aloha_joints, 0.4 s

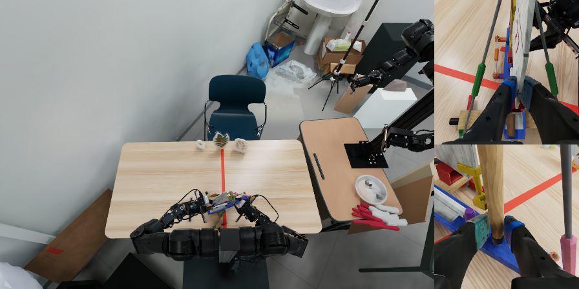R joints 0 42 -53 82 18 -1 23, 252 -71 92, 68 66 -33, 73 -67 17, 13. L joints -16 -59 60 100 -31 -26 -8, 220 38 160, 27 -87 -41, -96 -30 0, 3. Camera -97 46 1329, 49 -3 -87, -4 -100 1
[-0.288, -1.027, 1.053, 1.746, -0.539, -0.448, -0.145, 0.03, 0.002, 0.738, -0.930, 1.425, 0.321, -0.020, 0.393, 0.15]

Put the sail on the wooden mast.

[-0.326, -1.028, 1.100, 1.745, -0.550, -0.435, -0.153, 0.00, 0.007, 0.726, -0.921, 1.428, 0.328, -0.028, 0.406, 0.00]
